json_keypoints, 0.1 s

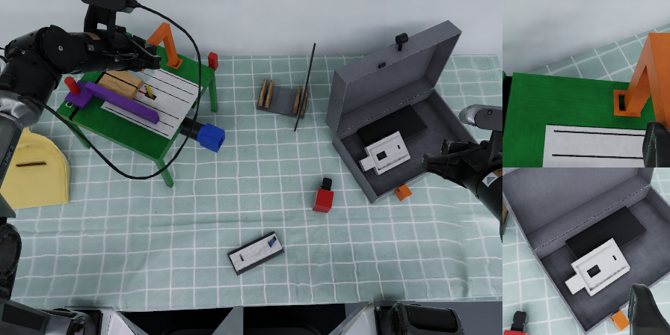R 245 -329 308, 70 -10 -71, -12 -99 3, 29. L 461 164 257, 59 -39 -71, -42 -90 15, 14. Camera 0 2 847, 37 -3 -93, -1 -100 3
{"right": {"points": [161.5, -316.5, 392.8, 248.3, -304.8, 307.2, 242.5, -353.3, 308.7]}, "left": {"points": [390.7, 211.4, 341.5, 454.3, 149.0, 259.4, 468.5, 179.1, 254.4]}}

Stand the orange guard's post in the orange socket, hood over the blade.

{"right": {"points": [161.5, -316.5, 392.8, 248.4, -304.6, 307.2, 242.5, -353.4, 308.6]}, "left": {"points": [388.6, 209.7, 340.5, 455.9, 153.4, 258.0, 464.6, 171.2, 255.4]}}
